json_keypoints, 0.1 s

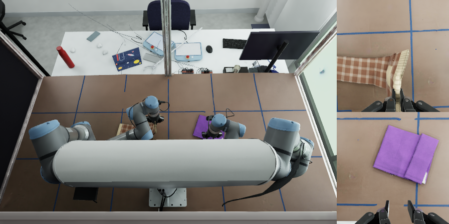R 297 -301 181, 0 0 -100, -1 -100 0, 43. L 404 87 221, 0 0 -100, -6 -100 0, 12. Camera -163 -26 1544, 44 1 -90, -1 -100 -2
{"right": {"points": [296.9, -301.2, 301.3, 297.7, -269.2, 181.4, 296.8, -332.6, 181.2]}, "left": {"points": [404.4, 86.5, 340.8, 403.4, 70.9, 220.8, 405.1, 102.4, 220.9]}}

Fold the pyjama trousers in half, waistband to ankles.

{"right": {"points": [296.7, -301.0, 301.5, 297.6, -268.7, 181.6, 296.7, -332.7, 181.4]}, "left": {"points": [413.4, 169.7, 365.4, 412.4, 158.4, 245.6, 414.1, 178.6, 245.3]}}
